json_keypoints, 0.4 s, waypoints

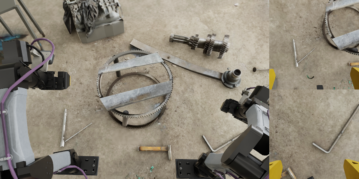R 252 -451 355, 29 -13 -95, -48 -88 -3, 74. L 276 319 597, 44 -2 -90, -1 -100 2, 93. Camera -40 -7 1205, 42 3 -90, 3 -100 -2
{"right": {"points": [216.9, -435.4, 469.2, 274.4, -409.4, 356.7, 229.5, -492.4, 354.2]}, "left": {"points": [223.8, 321.5, 704.7, 275.7, 262.1, 598.1, 277.2, 375.0, 595.8]}}

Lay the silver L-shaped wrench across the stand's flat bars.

{"right": {"points": [199.3, -471.9, 384.3, 256.1, -462.7, 270.8, 202.3, -527.8, 270.0]}}
